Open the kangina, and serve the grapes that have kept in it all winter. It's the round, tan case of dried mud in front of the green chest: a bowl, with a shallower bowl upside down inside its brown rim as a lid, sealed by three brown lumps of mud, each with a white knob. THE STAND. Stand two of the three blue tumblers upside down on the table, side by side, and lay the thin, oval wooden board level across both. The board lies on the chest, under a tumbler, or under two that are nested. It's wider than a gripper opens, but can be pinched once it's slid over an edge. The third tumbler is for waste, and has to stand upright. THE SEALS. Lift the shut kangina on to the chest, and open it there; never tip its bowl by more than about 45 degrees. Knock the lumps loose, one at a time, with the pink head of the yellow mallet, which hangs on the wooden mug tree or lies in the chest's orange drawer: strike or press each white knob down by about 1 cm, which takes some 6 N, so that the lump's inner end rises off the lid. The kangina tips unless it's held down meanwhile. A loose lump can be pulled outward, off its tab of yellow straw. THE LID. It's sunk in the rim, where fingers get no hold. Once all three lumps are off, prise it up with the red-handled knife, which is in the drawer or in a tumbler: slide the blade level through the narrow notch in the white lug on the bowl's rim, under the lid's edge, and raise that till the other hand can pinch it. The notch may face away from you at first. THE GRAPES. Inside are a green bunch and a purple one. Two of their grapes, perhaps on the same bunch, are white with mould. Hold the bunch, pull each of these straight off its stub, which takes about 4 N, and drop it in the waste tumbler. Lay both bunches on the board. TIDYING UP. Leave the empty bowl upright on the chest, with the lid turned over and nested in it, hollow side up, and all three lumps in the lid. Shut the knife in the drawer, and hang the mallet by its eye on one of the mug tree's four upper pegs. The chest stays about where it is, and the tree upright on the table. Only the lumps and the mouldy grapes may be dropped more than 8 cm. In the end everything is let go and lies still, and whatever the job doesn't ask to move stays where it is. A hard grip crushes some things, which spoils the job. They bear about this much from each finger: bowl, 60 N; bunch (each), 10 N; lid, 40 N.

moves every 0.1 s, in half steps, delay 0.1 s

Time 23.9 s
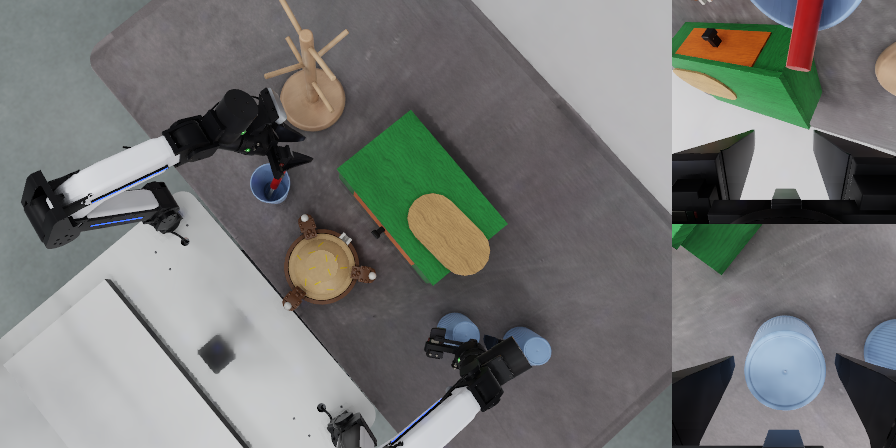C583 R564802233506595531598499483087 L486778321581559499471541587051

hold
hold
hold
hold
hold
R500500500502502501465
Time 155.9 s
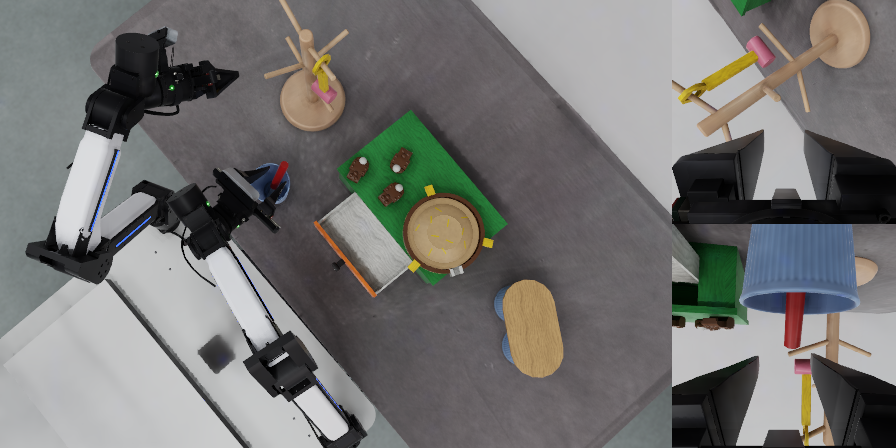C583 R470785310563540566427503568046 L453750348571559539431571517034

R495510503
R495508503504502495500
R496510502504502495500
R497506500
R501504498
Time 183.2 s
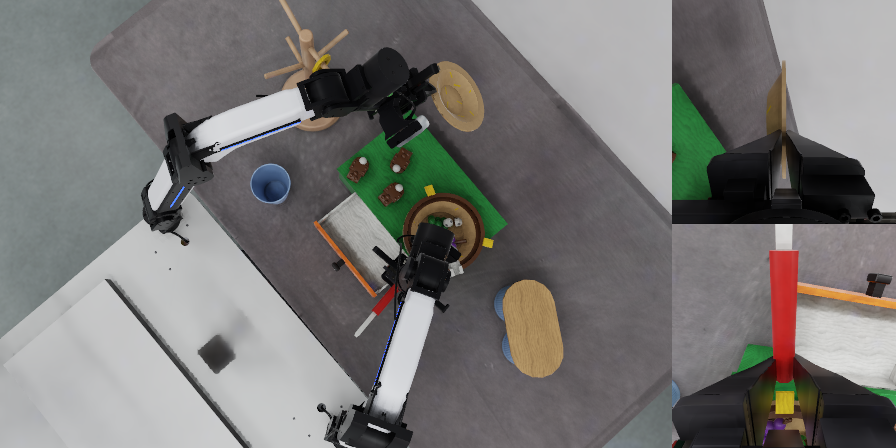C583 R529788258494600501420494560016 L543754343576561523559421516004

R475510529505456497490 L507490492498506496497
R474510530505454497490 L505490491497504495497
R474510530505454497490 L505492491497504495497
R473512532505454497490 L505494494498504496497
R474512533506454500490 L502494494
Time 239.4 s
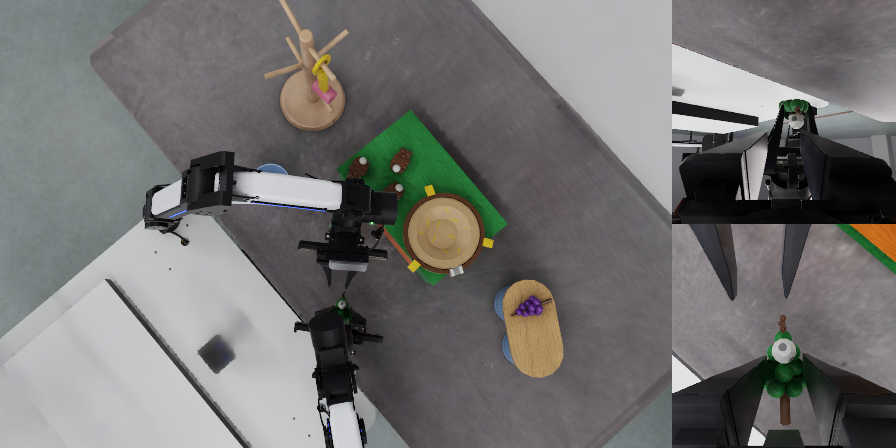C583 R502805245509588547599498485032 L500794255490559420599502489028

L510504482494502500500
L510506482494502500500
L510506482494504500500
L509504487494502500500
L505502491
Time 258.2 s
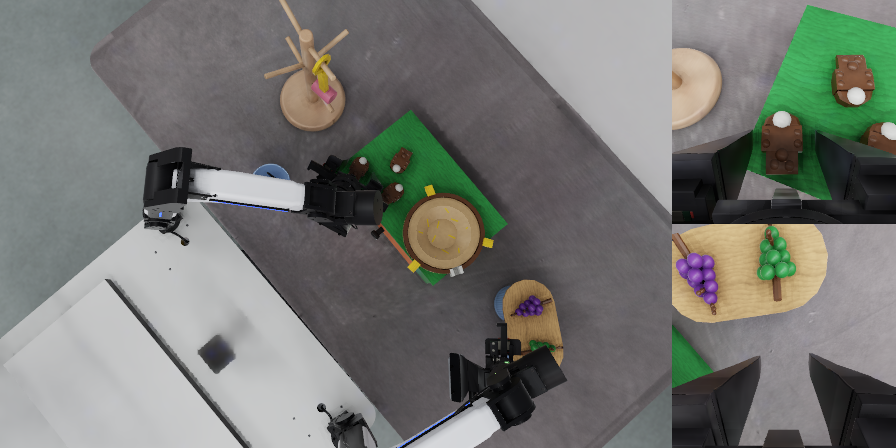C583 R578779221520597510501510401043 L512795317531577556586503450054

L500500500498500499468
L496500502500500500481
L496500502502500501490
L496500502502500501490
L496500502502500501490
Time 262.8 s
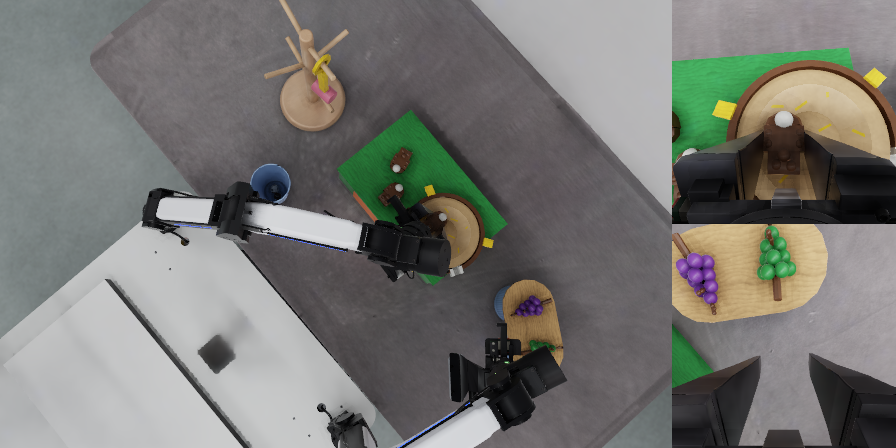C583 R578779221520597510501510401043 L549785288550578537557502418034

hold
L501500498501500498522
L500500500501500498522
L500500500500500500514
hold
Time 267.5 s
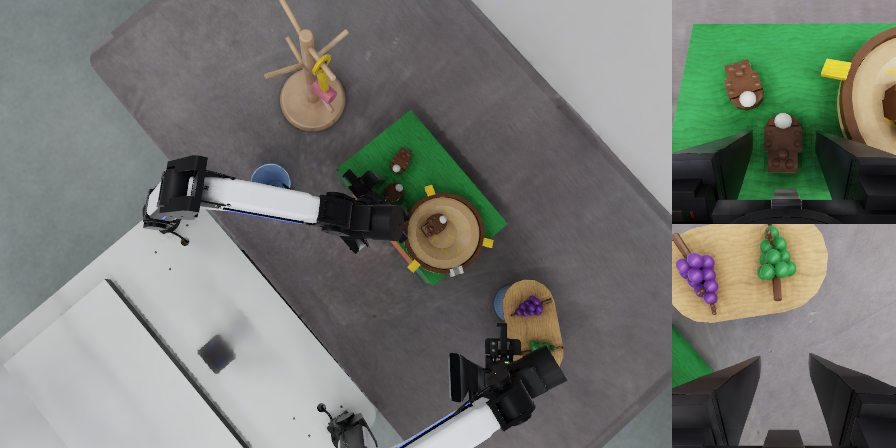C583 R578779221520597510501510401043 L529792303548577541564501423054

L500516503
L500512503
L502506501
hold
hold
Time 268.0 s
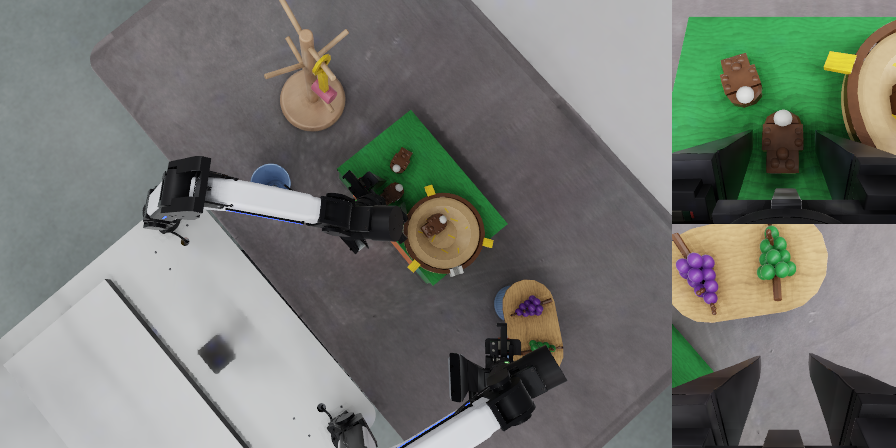C583 R578779221520597510501510401043 L529795303548577541564501423054

hold
L499502502502500501468
L499502502502500501468
L499502502500500503482
L497502503500500503490
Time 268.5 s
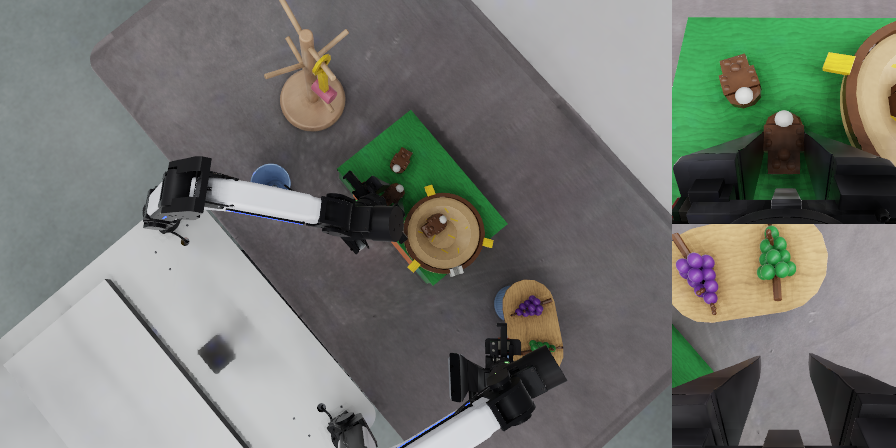C583 R578779221520597510501510401043 L529795303548577541564501423033

L497502500500500503490
L497502500500500500490
hold
hold
L498476499
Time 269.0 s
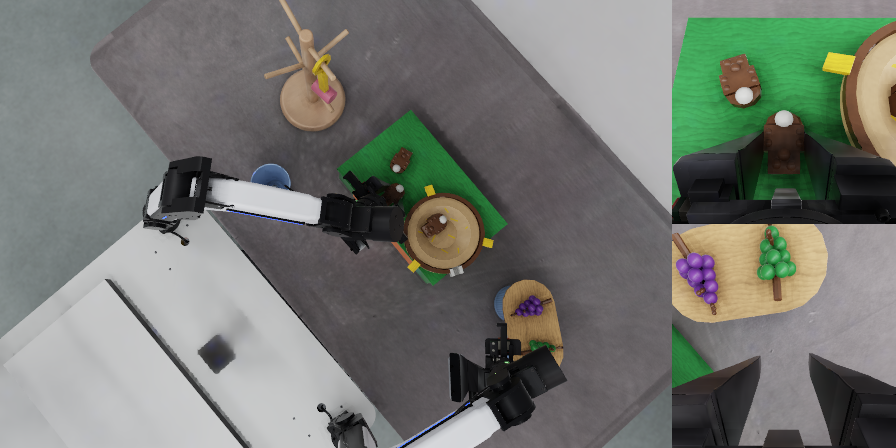C583 R578779221520597510501510401043 L529795303548577542564501423034

L498448499
L505430494498504499490
L513424488498506496490
L522430474500516497490
L531434461500524497490
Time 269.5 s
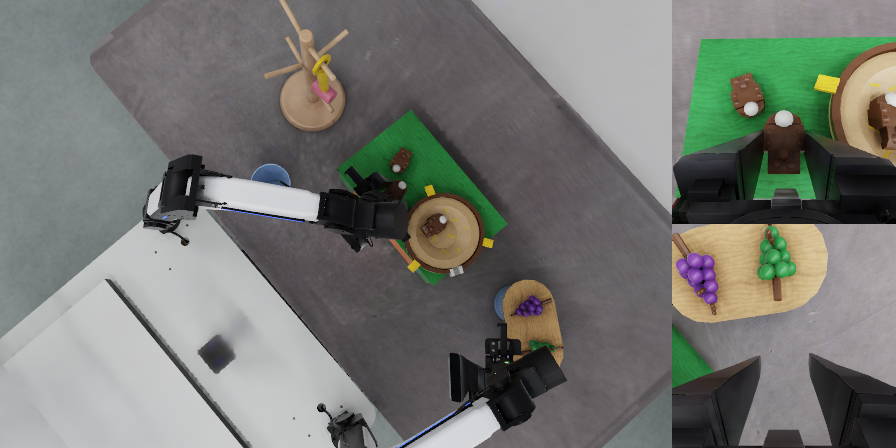C583 R578779221520597510501510401043 L531782302549578540562502421034

L542444449498532499490
L547448443500536500490
L549462440501538498490
L548474438501538498490
L549492440498538499490
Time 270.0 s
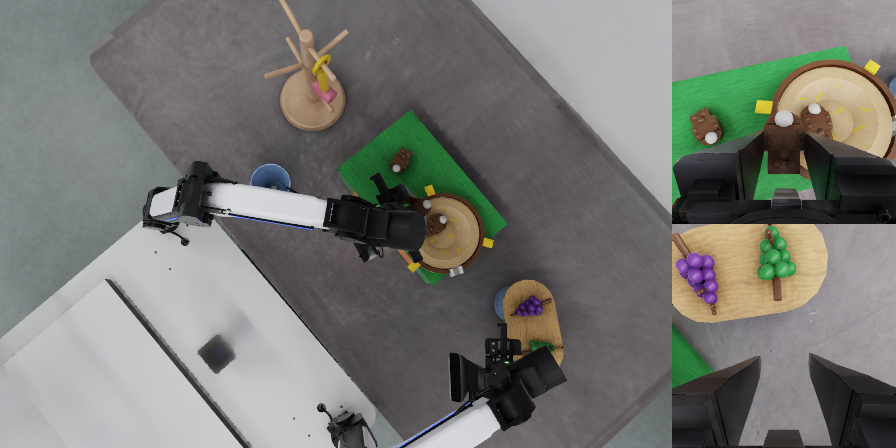C583 R578779221520597510501510401043 L541773290557578525539502408034

L551504438498538499490
L545518444500534497490
L537520450500528497490
L531508464500520494490
L528508474500516494490
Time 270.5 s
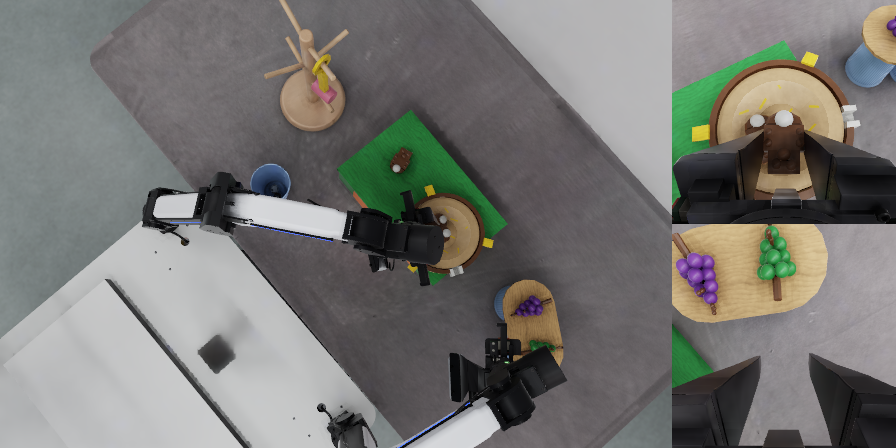C583 R578779221520597510501510401043 L549778280559580512518501402034

L524508478501514493490
L521508479498512493490
L516502485498508493490
L512504489500504494490
L509506492
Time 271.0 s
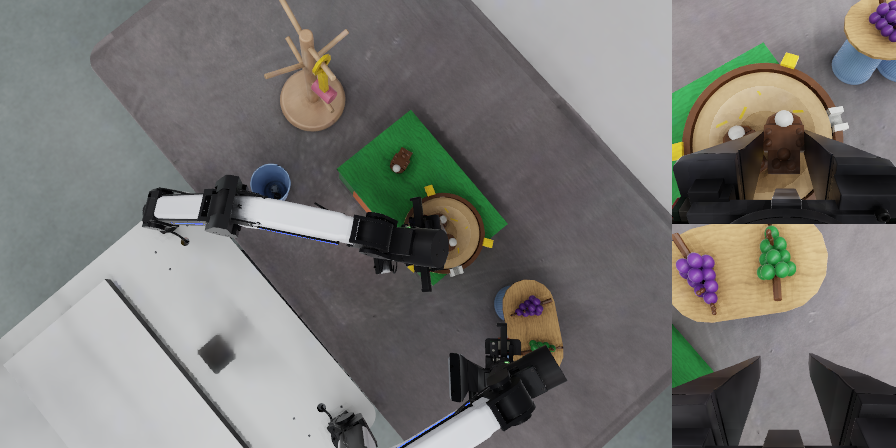C583 R578779221520597510501510401043 L552782276561579507510501401034

L508506494
L510506495
L510502495
L510498495500502494490
L508494497
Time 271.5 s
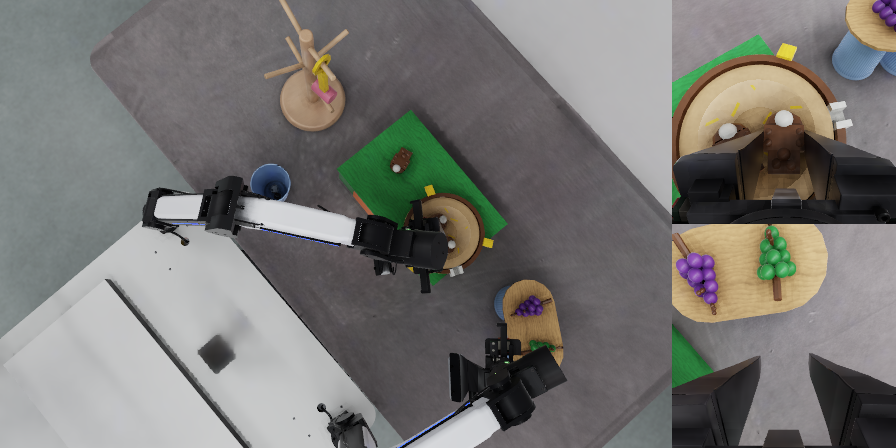C583 R578779221520597510501510401043 L553786276560580507509501400034

L508490497
L508490497
L507490495
L505490497
L507490495
L505492497
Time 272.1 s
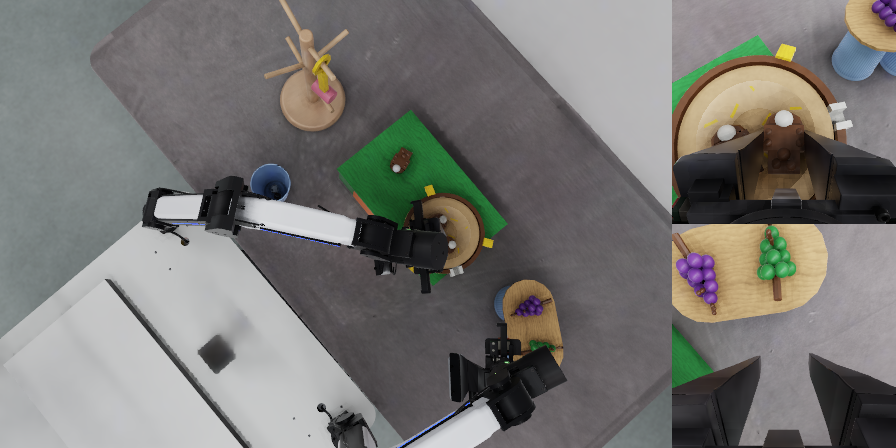C583 R578779221520597510501510401043 L553786276561579506509501400034

L503492497
L501492498
L501494498
L500496500
L500496500
hold
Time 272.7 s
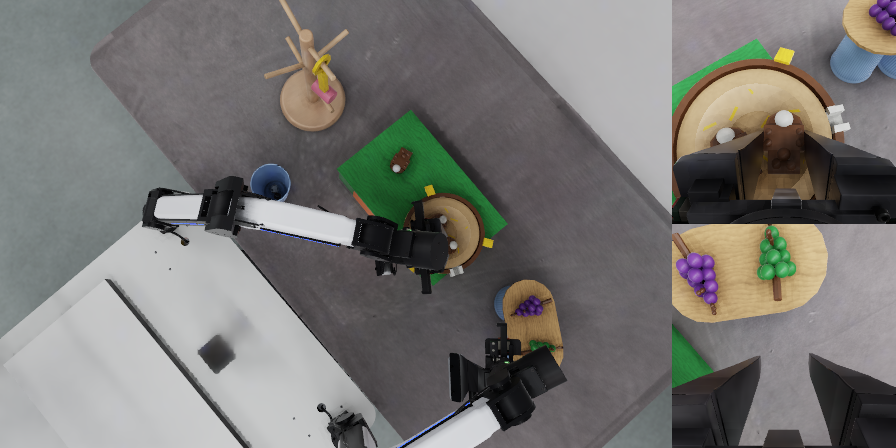C583 R578779221520597510501510401043 L554785275562578506509501400034

hold
hold
L500500500500500500522
L500500500500500500522
L500500500500500500514
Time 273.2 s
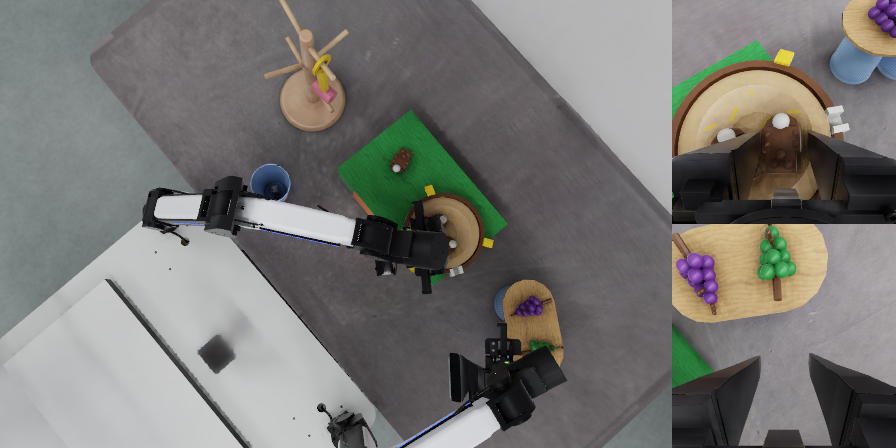C583 R578779221520597510501510401043 L554785276562578507509501400053

hold
hold
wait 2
L500480500
L499458502
L492460506500496500500
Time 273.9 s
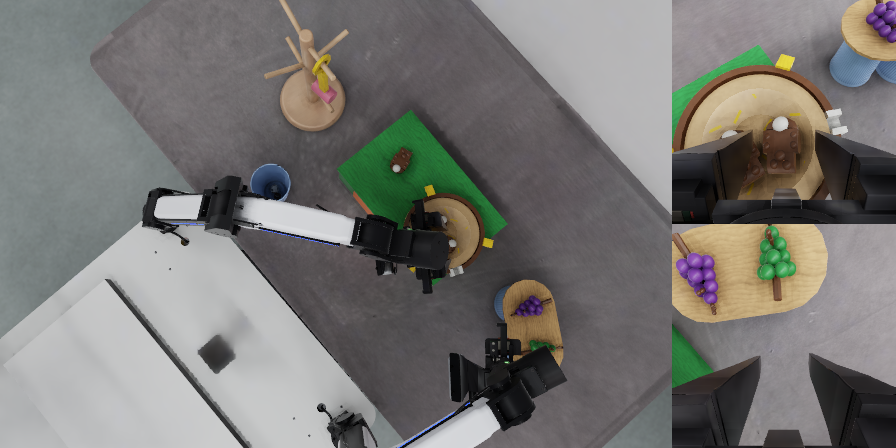C583 R578779221520597510501510401043 L554781276563577506509501400054

L482480511502492504500
L469488524500484506500
L462480535500478500500
L453480549500470500500
L449482556500466500500
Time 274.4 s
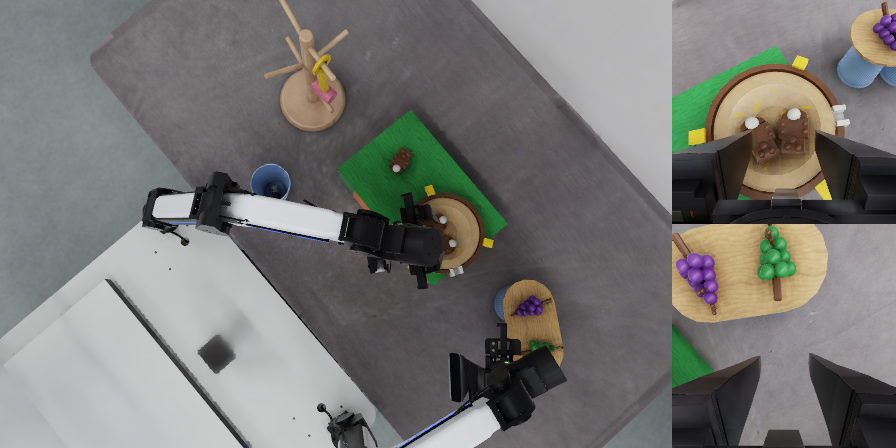C583 R578779221520597510501510401043 L548775279561578512518501402054

L457486550500468500500
L456490554501466498500
L453496560500462500500
L467496548500470500500
L471504552500468500500
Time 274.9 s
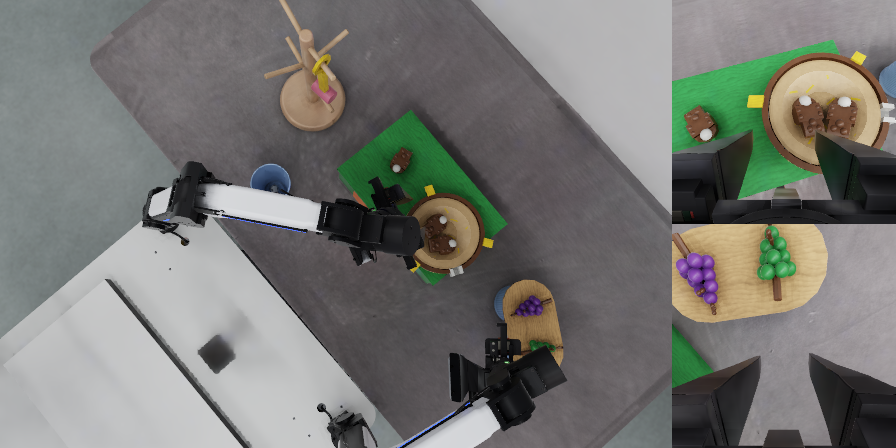C583 R578779221520597510501510401043 L536772292556578528543501410054

L468514565500462500500
L471522573500456500500
L479526574501454498500
L490538570500456500500
L497548561502460501500
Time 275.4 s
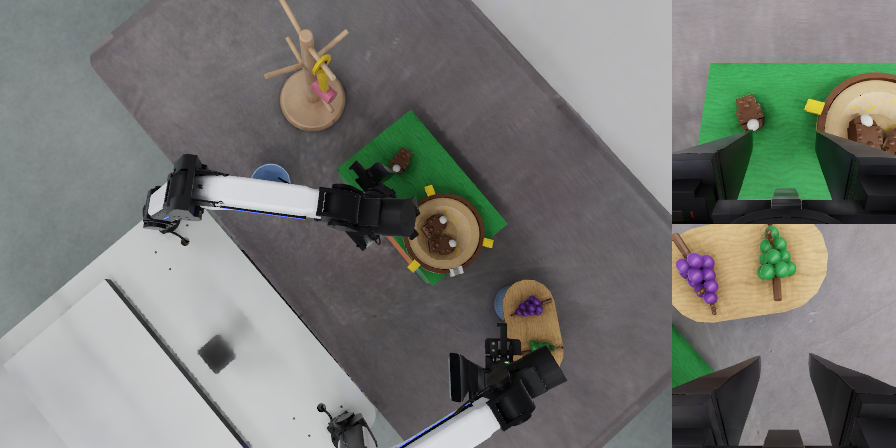C583 R578779221520597510501510401043 L532775305547577543566501425054

L499540547500470500500
L501526535500476500500
L504522530500480500500
L503526527500482500500
L500520524500486500500
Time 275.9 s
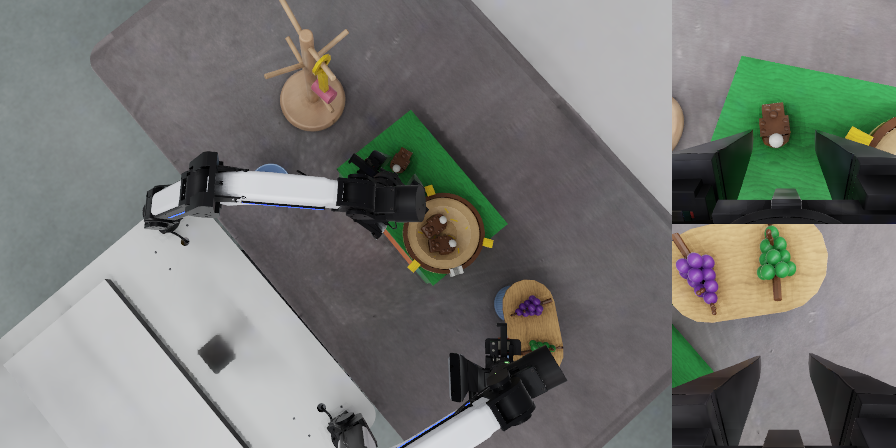C583 R578779221520597510501510401043 L532784315535578552581502442054

L501514520500488500500
L503512515500490500500
L501514514502490501500
L500514516502490501500
L501514517502490501500
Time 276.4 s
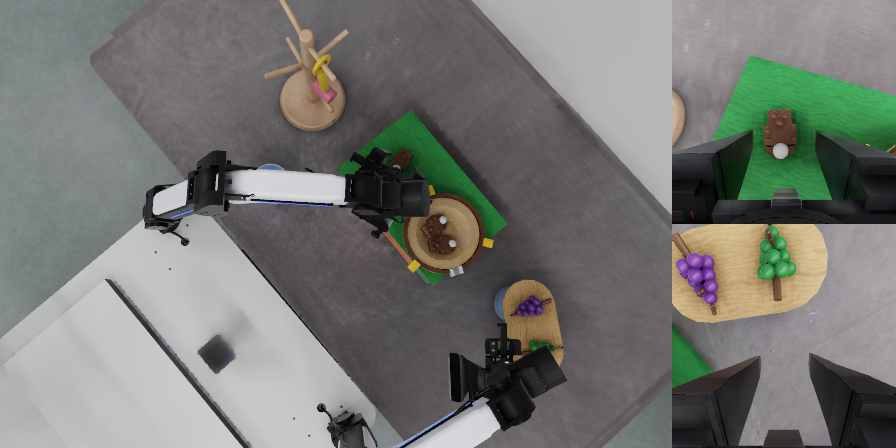C583 R578779221520597510501510401043 L532786318532578554585502447054

L500512516502492501500
L499508510
L498504506
L499504504
L499504504
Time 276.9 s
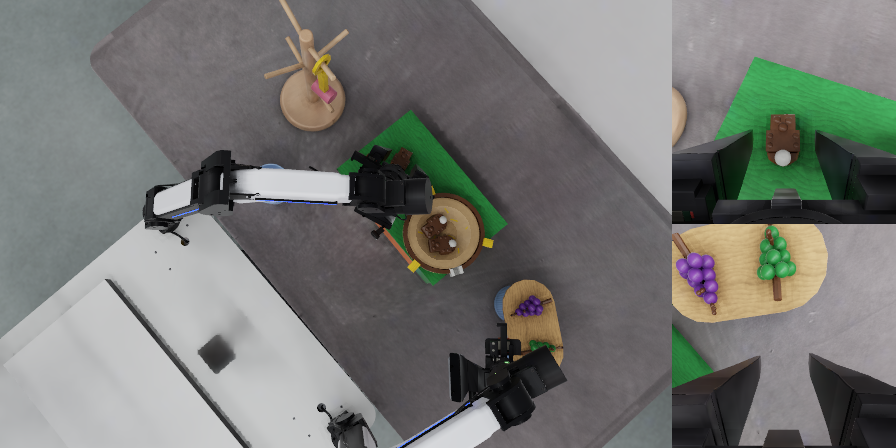C583 R578779221520597510501510401043 L533787319531577556586502450054

L499504504
L499504504
hold
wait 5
L500512500
L500522500
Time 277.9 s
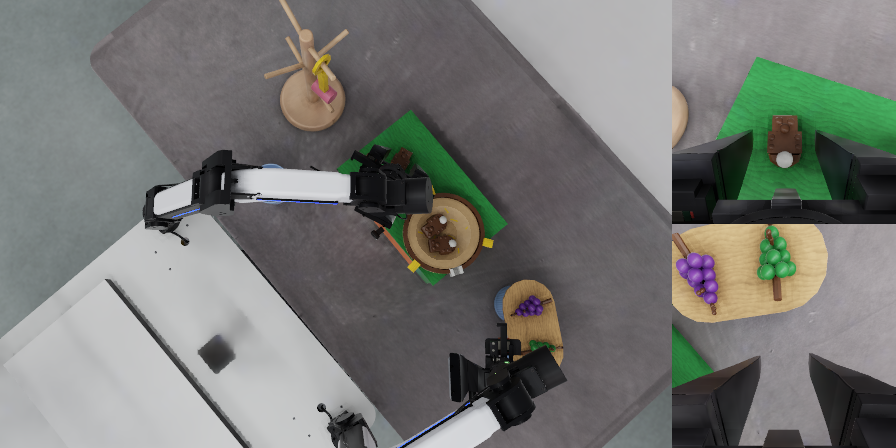C583 R578779221520597510501510401043 L533788320530577556587503450054

L500524500
L501518498
L501516498
L501516498
L501514498
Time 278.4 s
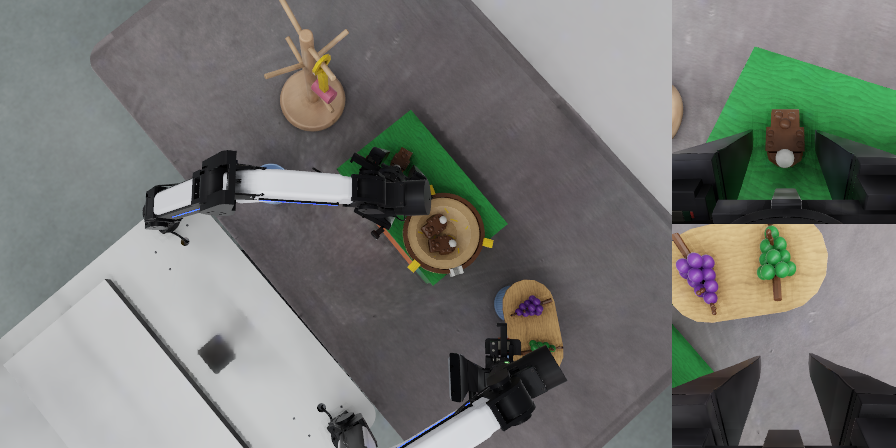C583 R578779221520597510501510401043 L532793320529577556587503450054

L500514500
L500512500
L500506500
L500504497
L498504499
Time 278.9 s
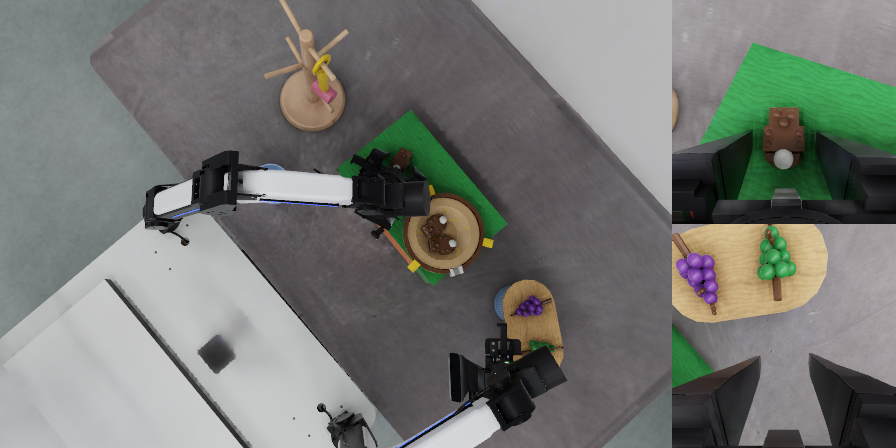C583 R578779221520597510501510401043 L533795320530577557587503451054

L498504499
L498504499
L500504497
L500504497
hold
L498502499500500500468
L498502499500500500468
L494502500499500502482
L494502500499500502490
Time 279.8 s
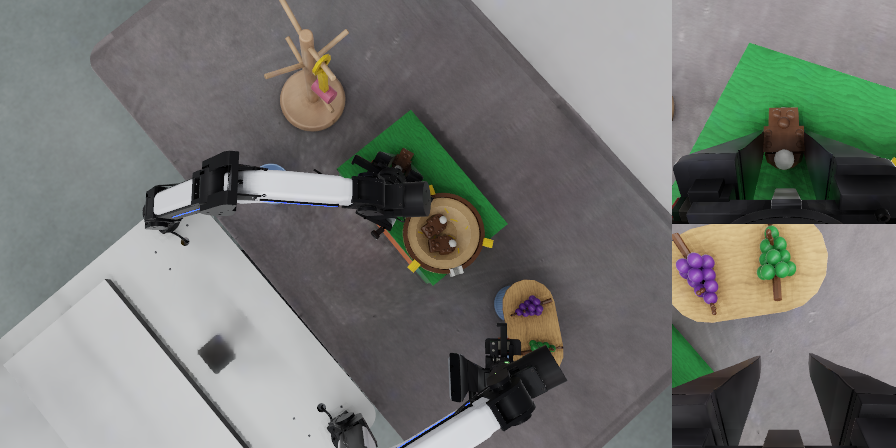C583 R578779221520597510501510401043 L533795320531576556587501451033

L496502499500500503490
L497500500500500503490
hold
hold
L501474498
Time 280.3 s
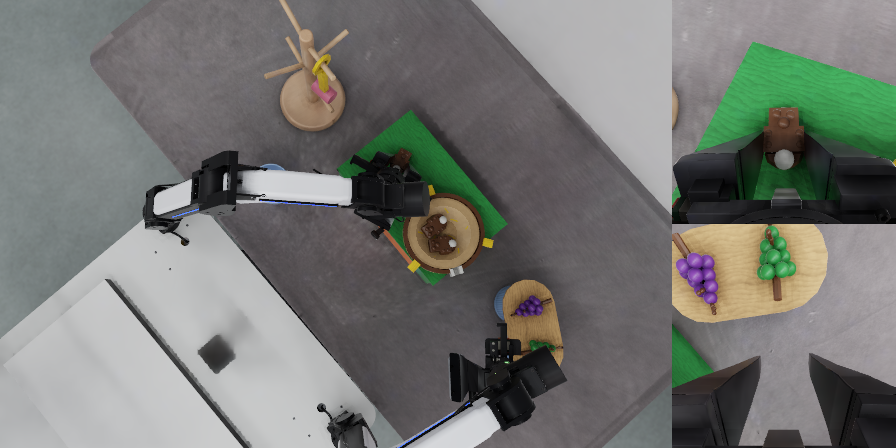C583 R578779221520597510501510401043 L532795320530577556587502451034

L501446498
L508428497501504496490
L516428490501508493490
L522440477501516496490
L529450467501522496490
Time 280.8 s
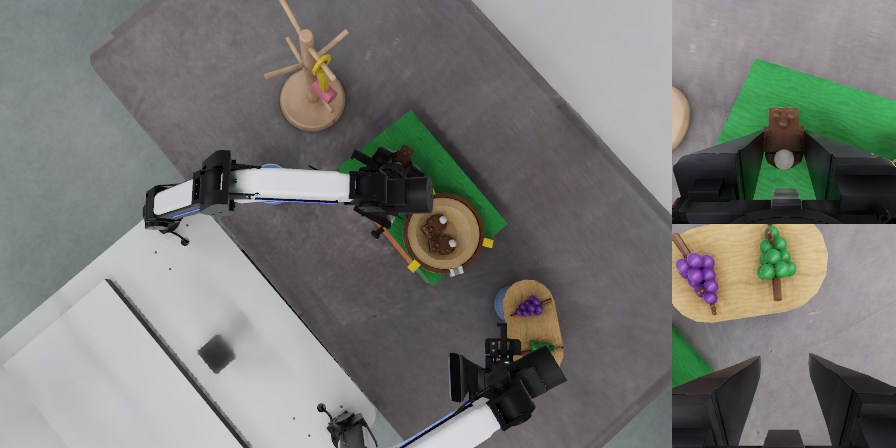C583 R578779221520597510501510401043 L533784319531578554585503448034

L539452452501532498490
L548444441501540496490
L552450437501544496490
L552460437501544496490
L535476459501528498490
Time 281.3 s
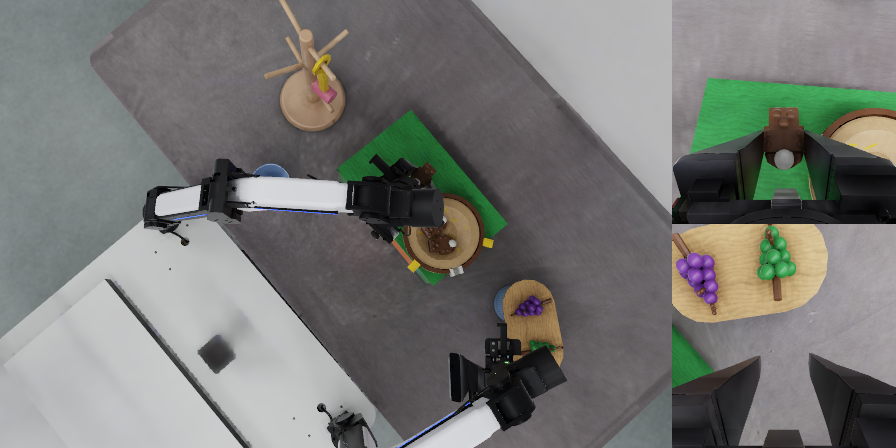C583 R578779221520597510501510401043 L542774307545578543568502426034

L537484458503530497490
L544490448501536496490
L553498435501542493490
L553506435501542493490
L539500457501528493490
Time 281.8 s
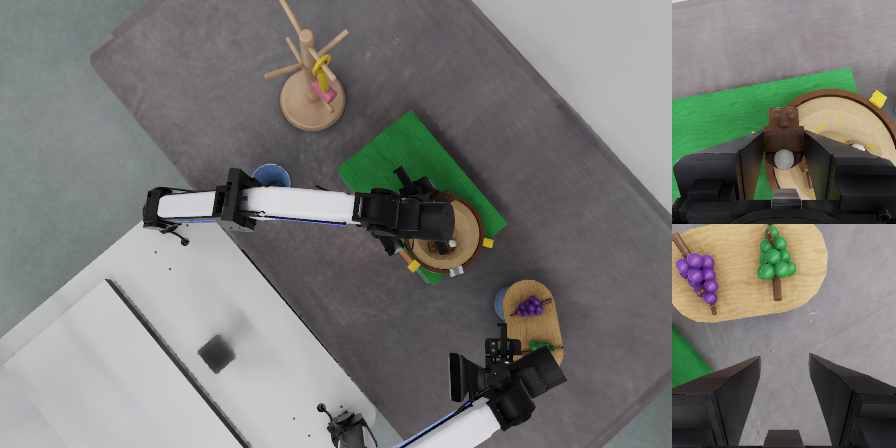C583 R578779221520597510501510401043 L550775295553580528545502411034

L534502466501524493490
L535502469501524493490
L533502471501520493490
L528504474501516493490
L522504477502512491490
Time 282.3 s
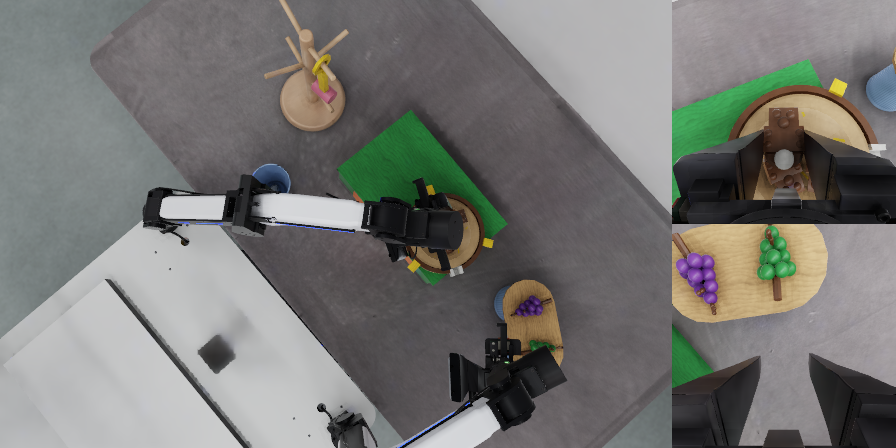C583 R578779221520597510501510401043 L556780287557580516526501403034

L523502483501510490490
L518494489501506490490
L515486495499504489490
L514488496501502490490
L513494498501502490490
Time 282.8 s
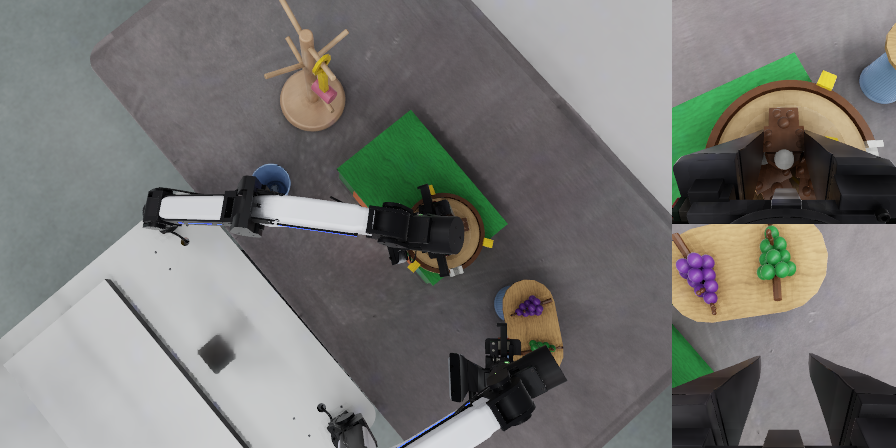C583 R578779221520597510501510401043 L558784285558580514522501402034

L511496499501500493490
L510496498501500493490
L508496499
L507496498
L506492500
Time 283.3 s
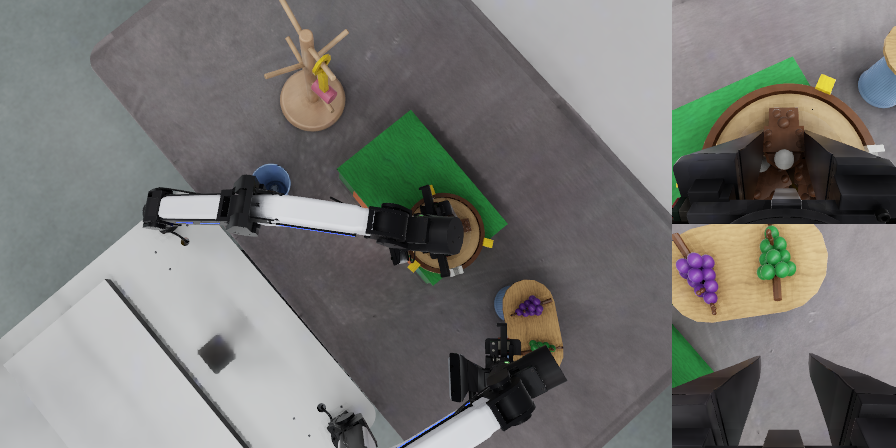C583 R578779221520597510501510401043 L559785285560578514521501402034

L503494500
L504494498
L504494498
L504494498
L504496498
L503496500
L503496500
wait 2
L500498500500500500514
